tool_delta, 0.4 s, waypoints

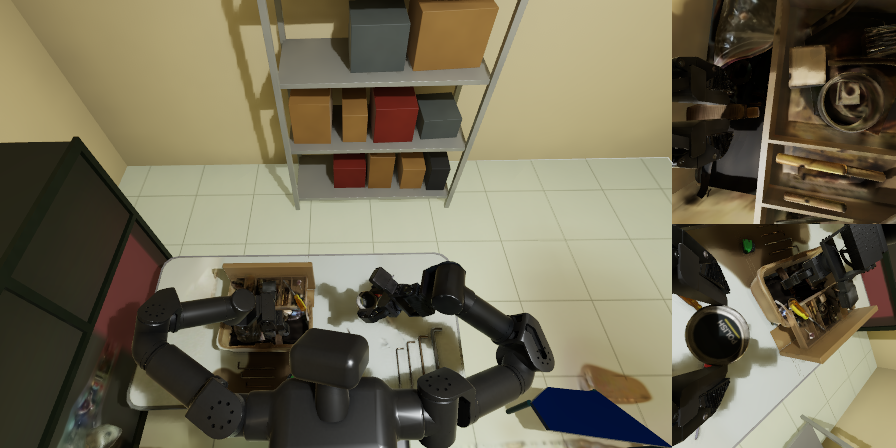R 71 1118 469, -56 77 32, 50 0 87, 68. L -244 1341 436, 1 100 -1, 99 0 13, 17. Camera 1392, -2 82 57, 100 2 0

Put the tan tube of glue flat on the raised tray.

R500500500500500500489 L533503364501500498484
